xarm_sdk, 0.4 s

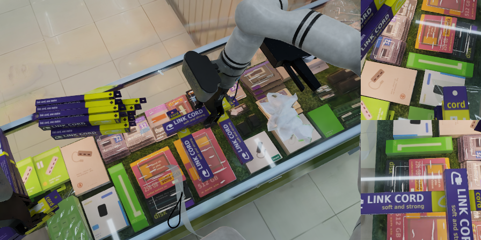R 394 -155 50, -1 26 -97, 100 0 -1, 45. L 332 282 73, 6 -30 -95, -98 -21 0, 24. Camera 118 43 743, 37 -18 -91, -43 -90 0
right.set_servo_cartesian([393.9, -155.4, 49.6, -179.7, -14.8, 90.2])
right.set_gripper_position(613)
left.set_servo_cartesian([331.5, 282.3, 72.8, 179.9, -18.0, -77.8])
left.set_gripper_position(332)

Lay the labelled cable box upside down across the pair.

right.set_servo_cartesian([389.9, -154.5, 79.7, -180.0, -15.0, 90.1])
right.set_gripper_position(631)
left.set_servo_cartesian([332.6, 282.0, 102.9, 180.0, -18.0, -77.6])
left.set_gripper_position(0)
